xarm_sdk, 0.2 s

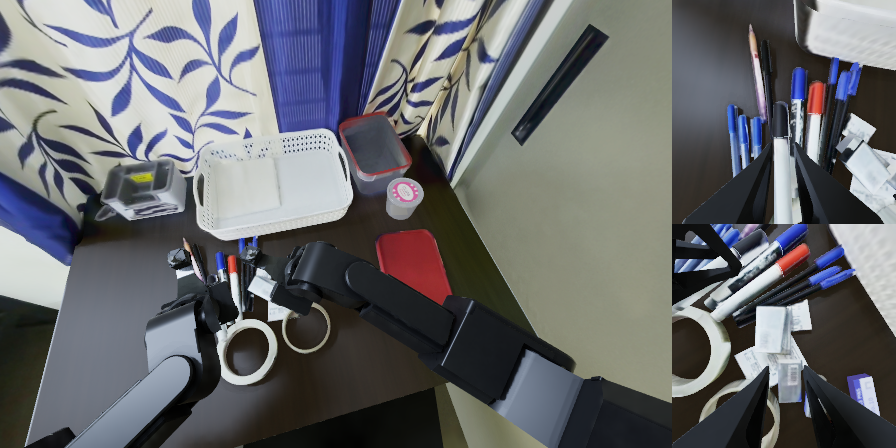R 380 117 32, 13 39 -91, 95 -32 0, 38. L 358 257 30, 47 19 -86, 40 -92 1, 24. Base. Camera 220 24 553, 50 0 -86, 0 -100 0
right.set_servo_cartesian([380.0, 116.9, 32.2, -179.9, -24.5, 71.4])
right.set_gripper_position(322)
left.set_servo_cartesian([358.0, 257.3, 29.9, 179.3, -30.4, 23.6])
left.set_gripper_position(208)
base.move(0.0, 0.0, 0.0)

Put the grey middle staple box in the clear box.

right.set_servo_cartesian([381.0, 117.3, 25.5, -179.6, -24.7, 71.1])
right.set_gripper_position(330)
left.set_servo_cartesian([356.5, 258.3, 23.0, 179.9, -29.9, 23.2])
left.set_gripper_position(214)
